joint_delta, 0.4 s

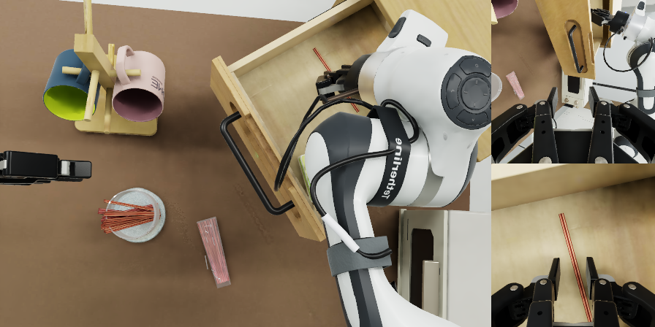R joints -5 30 6 -75 5 122 -23, 785 -346 239, 31 15 -94, 38 -92 -2, 29. L joints -4 8 -16 -101 -67 114 9, 595 20 365, 5 -90 -43, 3 -43 90, 44. Camera 553 -140 1010, 10 -8 -99, 5 -99 9

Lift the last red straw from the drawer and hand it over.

R504503499506481496508501 L500500500500500500500501
